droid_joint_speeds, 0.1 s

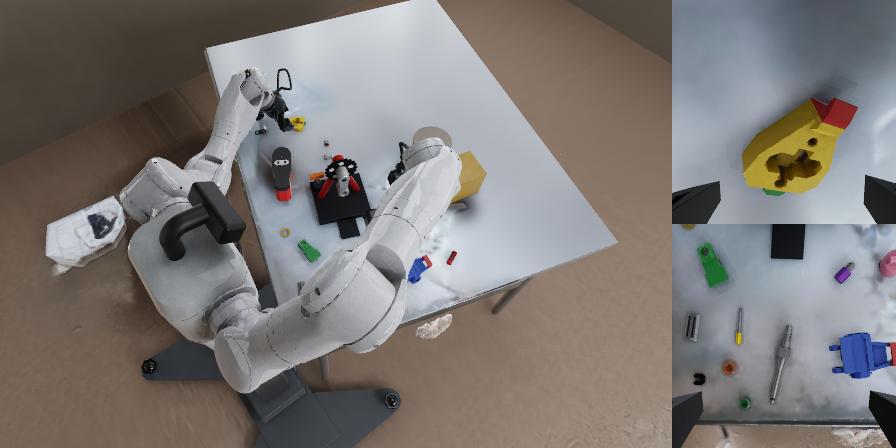R joints 64 -70 -65 -93 90 38 65, 391 -122 334, -5 21 -98, 94 -32 -12, 89. L joints -119 62 64 -69 -121 -38 78, 509 536 60, 49 6 -87, 25 95 20, 83. Camera -6 -449 1199, 30 41 -86, 81 -59 0

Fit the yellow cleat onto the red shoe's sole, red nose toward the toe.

[0.00, 0.00, 0.00, 0.00, 0.00, 0.00, 0.00, 0.01, -0.05, -0.03, -0.02, 0.11, -0.02, 0.02, 0.01, 0.08]
